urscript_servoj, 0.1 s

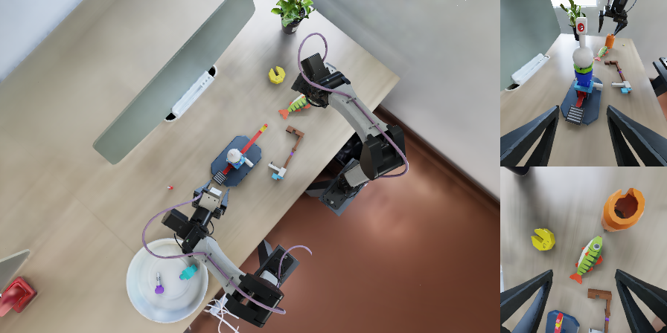R joints -22 97 71 -48 6 55, 331 -373 126, 22 -21 -95, -96 -22 -17, 85. L joints 5 96 57 -31 63 68, 342 100 161, 24 -87 -42, -97 -26 -1, 63. Camera 240 50 1176, 7 -7 -100, -75 -66 0
servoj([-0.3865, 1.6861, 1.2400, -0.8434, 0.1128, 0.9675]) # right
rq_move(13) # right
servoj([0.0846, 1.6732, 0.9996, -0.5349, 1.1007, 1.1816]) # left
rq_move(76) # left

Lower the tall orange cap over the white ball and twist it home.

servoj([-0.4391, 1.6490, 1.1519, -0.7350, 0.2956, 0.8588]) # right
rq_move(10) # right
rq_move(77) # left
